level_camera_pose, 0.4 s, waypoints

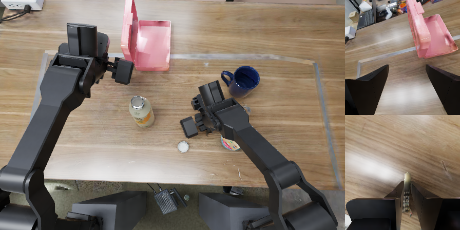R 110 740 202, -11 96 27, 93 0 38, 10. L -202 571 335, -4 76 65, 96 22 -19, 65. Camera 753, 0 96 28, 100 0 0
R528685301489596527593500538010 L450643334496576565596522481065

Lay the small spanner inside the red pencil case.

R527680302489596525592501538002 L450643334496575566596522480065
